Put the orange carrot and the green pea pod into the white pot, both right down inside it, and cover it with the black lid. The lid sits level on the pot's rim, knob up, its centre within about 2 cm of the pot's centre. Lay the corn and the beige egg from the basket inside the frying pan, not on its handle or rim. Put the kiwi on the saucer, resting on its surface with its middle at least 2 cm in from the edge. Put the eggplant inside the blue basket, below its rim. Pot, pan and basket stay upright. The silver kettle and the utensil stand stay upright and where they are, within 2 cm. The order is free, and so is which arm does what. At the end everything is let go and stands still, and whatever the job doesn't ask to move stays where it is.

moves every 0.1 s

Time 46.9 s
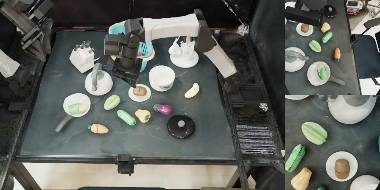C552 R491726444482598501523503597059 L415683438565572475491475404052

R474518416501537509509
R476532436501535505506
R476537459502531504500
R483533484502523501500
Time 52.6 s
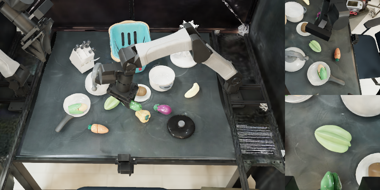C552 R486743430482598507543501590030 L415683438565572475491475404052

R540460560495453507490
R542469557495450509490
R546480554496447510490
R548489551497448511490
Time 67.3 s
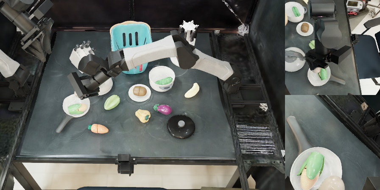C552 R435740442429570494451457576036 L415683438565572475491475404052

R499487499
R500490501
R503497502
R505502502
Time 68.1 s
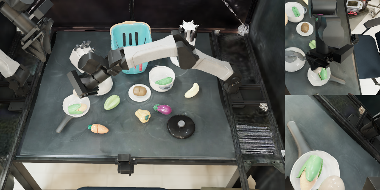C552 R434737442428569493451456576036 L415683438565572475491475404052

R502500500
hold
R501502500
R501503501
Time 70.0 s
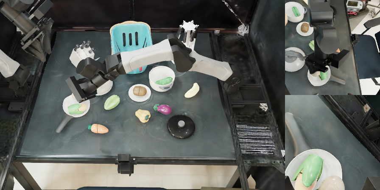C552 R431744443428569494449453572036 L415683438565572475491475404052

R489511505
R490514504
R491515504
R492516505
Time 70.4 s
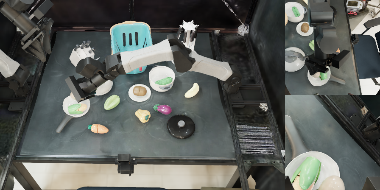C552 R430744443426567494450452572036 L415683438565572475491475404052

R494515505
R497511504
R498504503
R498498500
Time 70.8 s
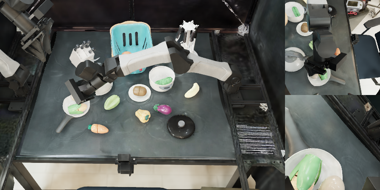C552 R429748444427568495449451571036 L415683438565572475491475404052

R498496499
R499496498
R500498499
hold
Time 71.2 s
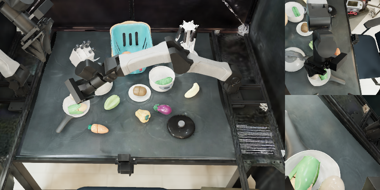C552 R428747444426567494450451571036 L415683438565572475491475404052

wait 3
R501500499500500499514
R501500499500500499511
R501500499500500499507
R503504499
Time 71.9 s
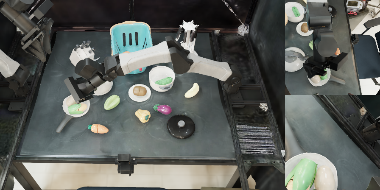C552 R427745444425566494450450571045 L415683438565572475491475404052

R504508500
R504508500
R503507500
R503505499
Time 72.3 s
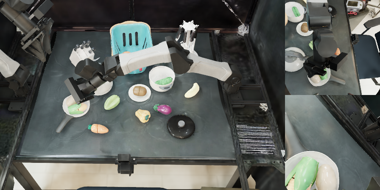C552 R428746444426567494450451571045 L415683438565572475491475404052

R502504499
R501502499
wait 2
R503493500
R505485500
R509472500
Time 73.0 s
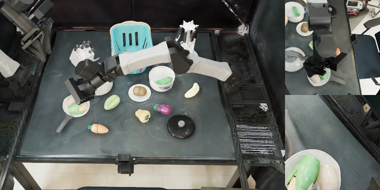C552 R429747445428569495449451571045 L415683438565572475491475404052

R513458500
R519445494497504501500
R524432488494508502500
R534439470486518502500
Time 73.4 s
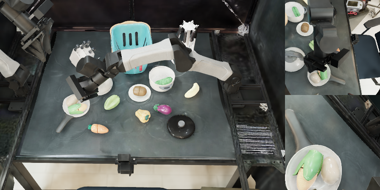C552 R434741443430572496449455574045 L415683438565572475491475404052

R544454455480526500500
R554477443475533496514
R557492439472538494514
R557501442471541493508
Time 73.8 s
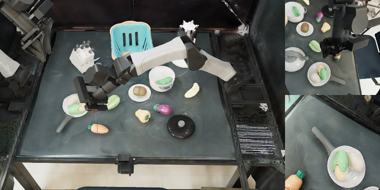C552 R450737423434575498469475592062 L415683438565572475491475404052

R556502448470544494500
R541498461474540498500
R526494472478535501500
R506488488485525504500
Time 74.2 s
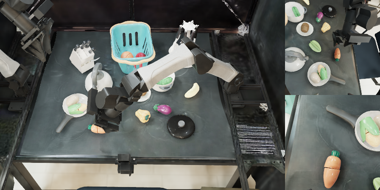C552 R464746407441581502500497600061 L415683438565572475491475404052

R496485498490517505500
R493483503494511505500
R494483504496507505500
R494483504498505505500
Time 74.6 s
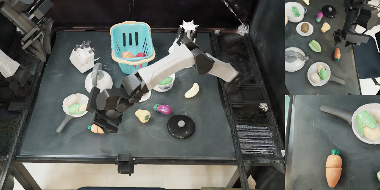C552 R464746406441580504509502600061 L415683438565572475491475404052

R494483505498504505500
R494483505499503505500
R494483505499503505500
R495484504499502504500
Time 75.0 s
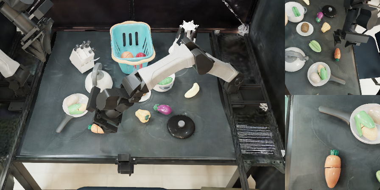C552 R464745407440580505511502599061 L415683438565572475491475404052

R495484503498502504500
R496486502498501504500
R497488500499500503500
R499495499
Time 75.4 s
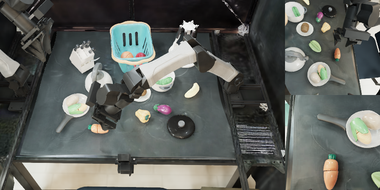C552 R463741408437578505512504599061 L415683438565572475491475404052

R500501498
R501505498
R501505498
R501505499
R501505499
R501505499
R501505499
R501505499
R501504499
R501504499
R501504499
R501504500
R501504500
R501504499
R490518501
R480531502502501499500
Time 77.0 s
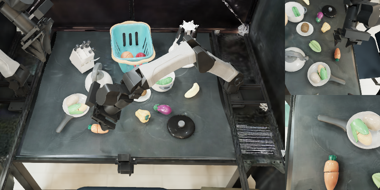C552 R462743407437578505512503599061 L415683438565572475491475404052

R475536502
R475533505
R479520508
R479507506499501503500
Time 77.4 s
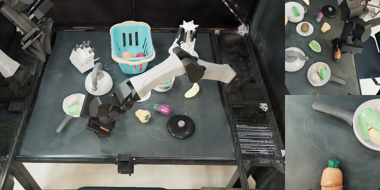C552 R457756408441580508513500599061 L415683438565572475491475404052

R482497503498500504500
R485495501498500504500
R491497501
R493498501
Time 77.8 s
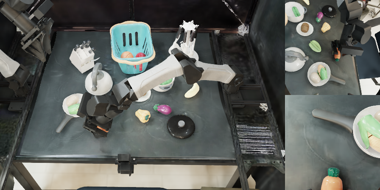C552 R454756408439579507513501599061 L415683438565572475491475404052

R495499502
R495498502
R495498502
R495498502
R495498502
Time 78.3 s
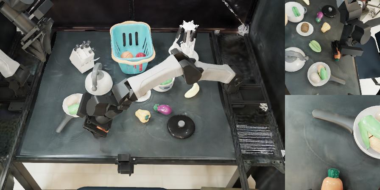C552 R453756408438578507513502599061 L415683438565572475491475404052

R496498502
R498499501
hold
hold
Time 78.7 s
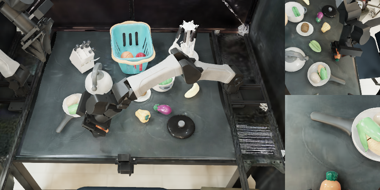C552 R452756409438578507513502599061 L415683438565572475491475404052

R500500499500500500462
R501499499500500500462
R501499499500500500476
R501500499500500500493
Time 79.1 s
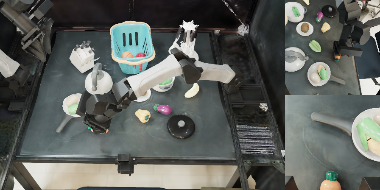C552 R452756409438578506513502599031 L415683438565572475491475404052

R501500499500500500493
R501500499500500500493
R502491500
R503483501
R507467504
R511451506500499499490
R523441520499495498490
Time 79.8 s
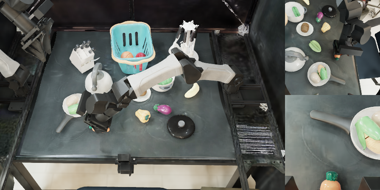C552 R454754410440580507512501599030 L415683438565572475491475404052

R534432533498492497504
R549437549497489496500
R553447558495487498500
R559462561495485499500
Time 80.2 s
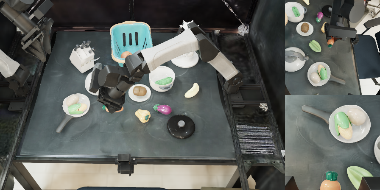C552 R471738425445584500504503600030 L415683438565572475491475404052

R560472559495484501500
R560474554494483505500
R559472551494482508500
R560472551493482511500
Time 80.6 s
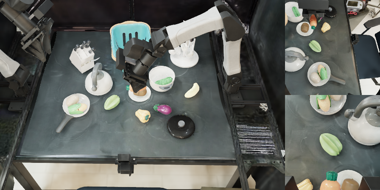C552 R493734446448585489493508599030 L415683438565572475491475404052

R559474551494483513500
R558481555495483516500
R557487558496483517500
R544496550497484516500
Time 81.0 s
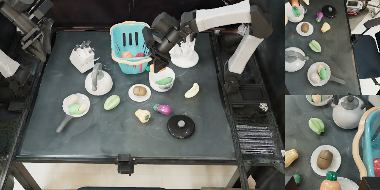C552 R513729468439576480484513598030 L415683438565572475491475404052

R531501540499485516500
R515505516499486512500
R506506501500488509500
R500500494500491507500
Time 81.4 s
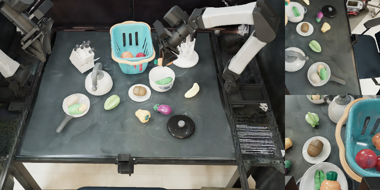C552 R520732476435571473475513596030 L415683438565572475491475404052

R499497495501494506500
R500496496501496504500
R501498497501498503500
R502498497
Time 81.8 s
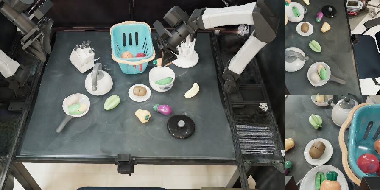C552 R519731476433569472471511595030 L415683438565572475491475404052

R503499497
R503498497
R501498498
hold
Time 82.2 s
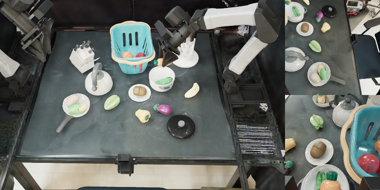C552 R519731475433568471470511595030 L415683438565572475491475404052

hold
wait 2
R498517498
R496533496
R495541495
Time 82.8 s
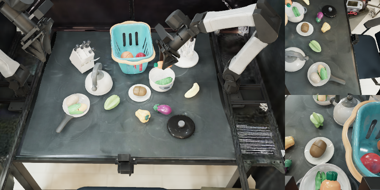C552 R520737474433568471469510595030 L415683438565572475491475404052

R493540496
R489528501
R488519504501502503500
R489511505501503503500
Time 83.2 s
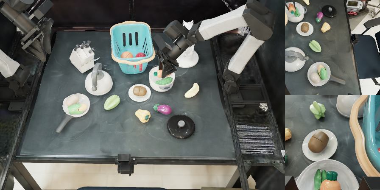C552 R519746472433568469468511594030 L415683438565572475491475404052

R491509504501503502500
R494507503
R496506502
R499505502499503498500
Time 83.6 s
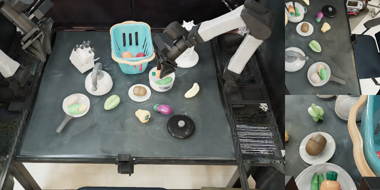C552 R517747473431566470468509594030 L415683438565572475491475404052

R500506502499503497500
R501506502499502497500
R501506502499502497500
R501505502500502497500
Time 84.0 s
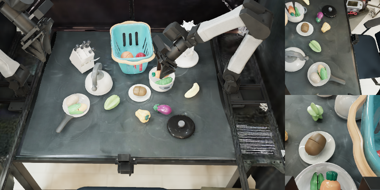C552 R517748473432567470469510594030 L415683438565572475491475404052

R500503501
hold
R500500501500501499514
R500500501500500499510
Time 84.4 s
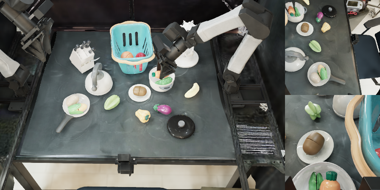C552 R517748473432567471470510595038 L415683438565572475491475404052

R500500500500500500506
hold
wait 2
R502492499
R503484500
